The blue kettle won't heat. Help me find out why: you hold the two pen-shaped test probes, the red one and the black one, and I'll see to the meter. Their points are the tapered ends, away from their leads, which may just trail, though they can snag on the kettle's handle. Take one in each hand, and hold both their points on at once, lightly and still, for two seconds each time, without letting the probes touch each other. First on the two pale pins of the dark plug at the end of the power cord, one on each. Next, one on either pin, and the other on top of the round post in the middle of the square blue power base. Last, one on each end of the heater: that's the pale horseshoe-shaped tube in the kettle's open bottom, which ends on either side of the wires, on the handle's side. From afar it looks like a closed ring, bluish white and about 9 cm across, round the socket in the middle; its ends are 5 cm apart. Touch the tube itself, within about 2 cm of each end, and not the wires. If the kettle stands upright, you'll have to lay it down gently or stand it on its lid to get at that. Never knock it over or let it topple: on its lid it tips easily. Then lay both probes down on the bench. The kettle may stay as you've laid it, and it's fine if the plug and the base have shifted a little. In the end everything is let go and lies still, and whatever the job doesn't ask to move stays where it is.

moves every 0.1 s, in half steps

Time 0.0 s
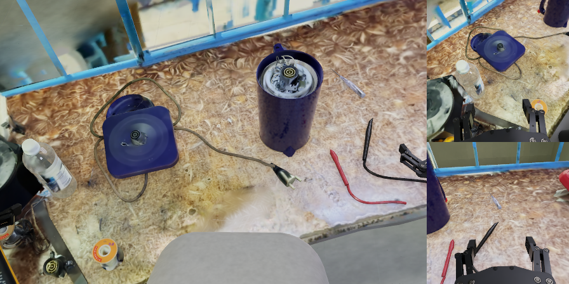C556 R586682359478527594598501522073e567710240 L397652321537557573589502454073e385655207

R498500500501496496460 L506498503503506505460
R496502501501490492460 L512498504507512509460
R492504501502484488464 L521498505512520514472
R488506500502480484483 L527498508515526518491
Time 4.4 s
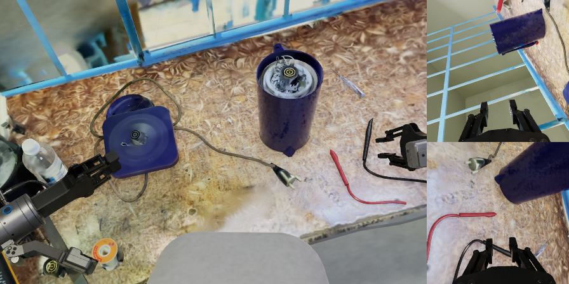C556 R567688360431561539490439578025e620664257 L445649335578507562481597514033e385675220

R495502503504484486500 L525498506527508508500
R491500503503486490500 L524496504521508505500
R491498505503486490500e503476521 L524496502521508507500
R491502503504484486500e504470525 L526500504527508510500
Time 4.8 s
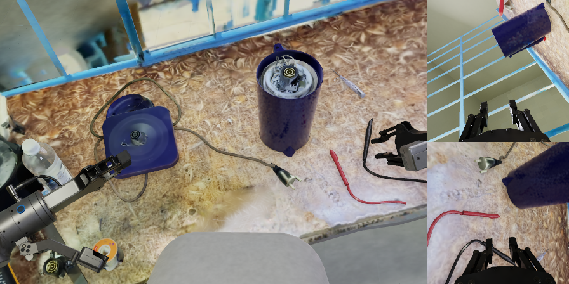C556 R566689360432566533477438575025e620662261 L450650336581503559474592531033e388682225

R497500504502488488500 L524498504521508507500
R495500503502486488500 L524496502521508507500e499510522
R491502503504482486500 L526498502525510512500e496506524
R491498503503486490500e501474518 L522502501519508509500
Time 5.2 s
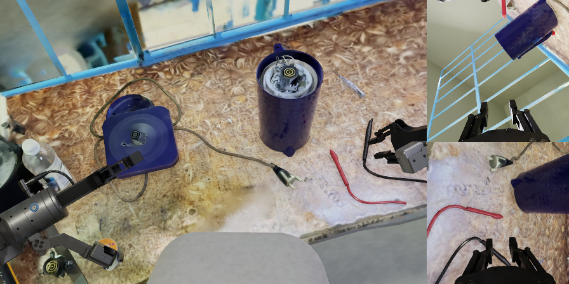C556 R564690360436572527462440570025e618660267 L455650337584499554470581549033e389686230

R491500503503486490500e503468519 L524500504521508509500
R497502504504484484500 L528500504525510512500e488496525
R493500503502486488500 L522496501519510509500e476478515
R491498503502486488500 L522504501518508513500
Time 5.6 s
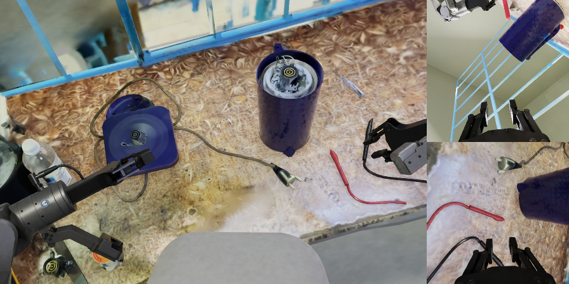C556 R563690361439577521450442565025e618656271 L460650337588498548467570563033e387686235

R491502503504484486500e497472522 L526506504524510514500
R493500503504486488500 L522500501519508509500e481482517
R495500503504486488500 L522502501519508509500e475474517
R493502503504482486500 L526510500526512516500
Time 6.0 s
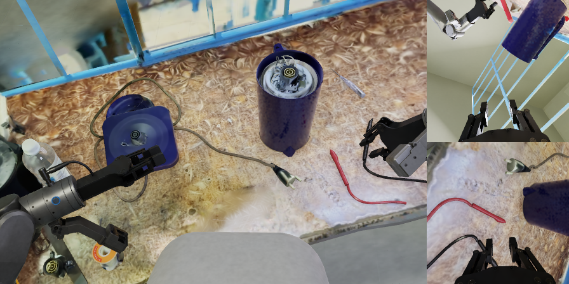C556 R562691361444581517438446557025e617652275 L465650338591498542465555576033e384683239

R494502501502486488500 L520506501517510511500
R493500503502486488500 L520502503519510509500
R491502503504482486500 L526506502529512510500
R493500503503488490500 L518506501519510507500
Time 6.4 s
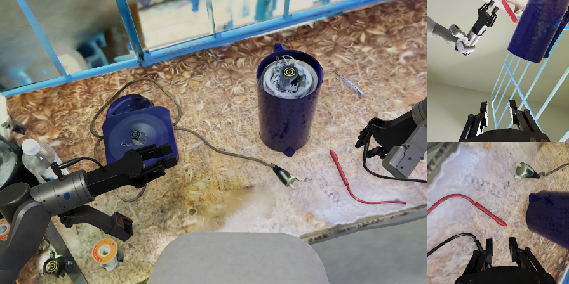C556 R560692361449585513428450549025e616647279 L469651338594499535468539586033e382680244

R493500503502486488500e493470517 L518506499518510505500
R494504501502482484500e491464523 L524506502527512506500
R493498503504486488500 L518506501519510505500
R495498503504486488500 L518506501520510503500e489482523
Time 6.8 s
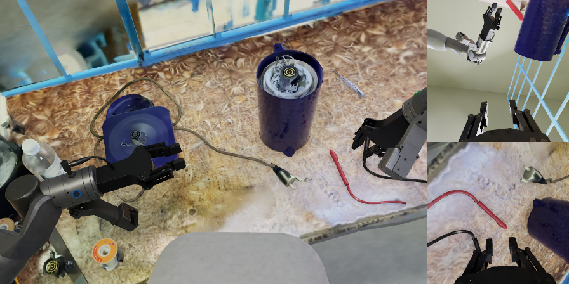C556 R559692361456589509419456540025e614643282 L473652338596497528473524593033e380679248

R491502503504482484500 L524508500530512502500e491484531
R491502503501488490500 L518510501520510503500
R493502503501486490500 L518508501520512503500
R493504503504482484500e487468518 L522508501530514502500
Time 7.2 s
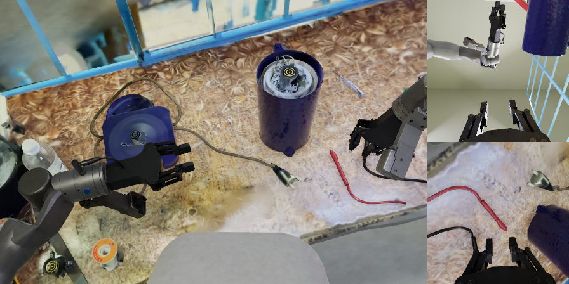C556 R557693362463593506412463530025e612639286 L477654338598495519481506598033e379677254

R494500501504488488500e490466513 L516506502518510501500
R494498501502486488500 L516504502518512501500
R493502503502480484500 L522508501530516500500
R487502504505478482500 L526508504534518501500
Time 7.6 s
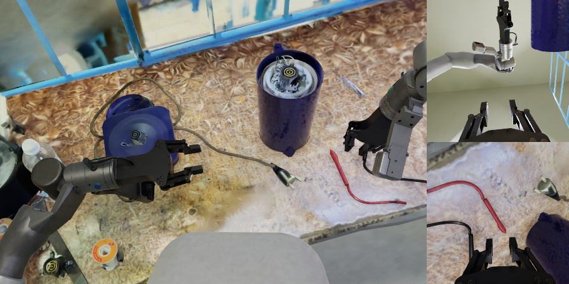C556 R556694362470595504407470520025e609635289 L480656338599494510490490599033e382680261

R490502502505478482500e481468519 L525506506532518501500
R490502502505476482500e479460519 L523504507533518499500
R491502503505478481500 L523506507535518499500e520498558
R490502502505478482500 L523510509535518499500e515488559
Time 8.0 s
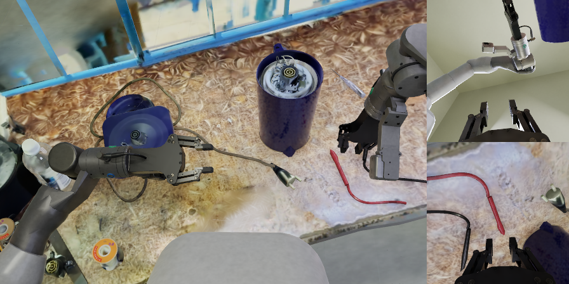C556 R554694362482598504402482504025e605630293 L485657338600493495502466594033e387683272

R488502502503478482500 L521516509532518501500
R494502501501486490500e482468510 L513508506518512501500
R494500501503490492500e485464506 L511506506514508498500e504486527
R504500503504490488500 L511512506519508497500e502480529
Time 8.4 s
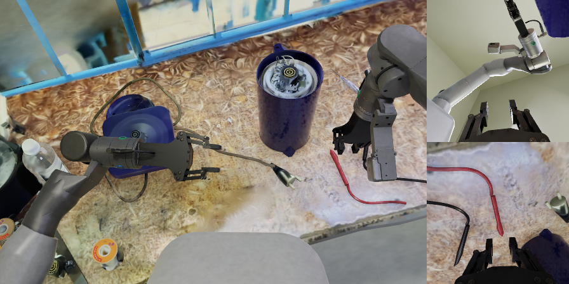C556 R553695363491599504401491492025e601625295 L488660339598494483511449585033e391682280

R492500501501486490500 L513518506518510499500
R494502501501490492500 L511512506514508498500
R497506504501492492500e485472504 L509508505511506496500
R500510502501494494500e486470502 L508510503511506496500e497478520
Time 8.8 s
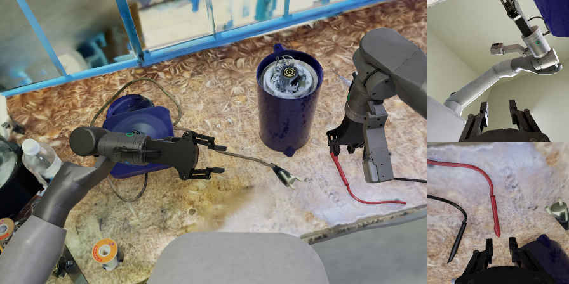C556 R551696363495600504401496484025e599622297 L490662340597494478514440578033e393681285

R502510500503496494500 L510512503509506497500e493470521
R500510500503496496500 L507514505508504501500
R498512500500496498500e490486502 L506510503508504499500
R498512500500496498500e487480504 L506508503509504497500
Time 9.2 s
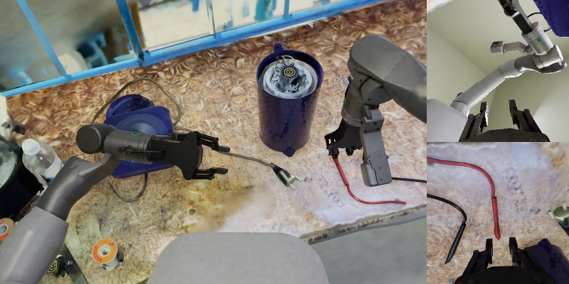C556 R551698363497600505402498482025e597620297 L491664341597494474516435575033e393678288

R502506500501496494500 L506508503507504497500e495476518
R500504500 L506506501e489468517
R498506502 L502510502504502503500
R500508500 L502504502
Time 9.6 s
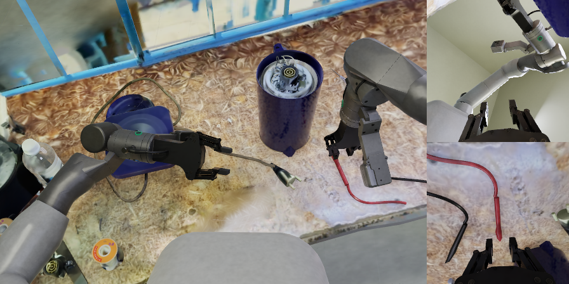C556 R551700363500600505402501480025e596618297 L492665341596494472517432572033e393675290

R498508500 L502502502502502498500
R498508500 L504504501504502499500e496480512
R500508500e496492501 L504504501e494474513
R500508500e496490499 L502506500504502501500
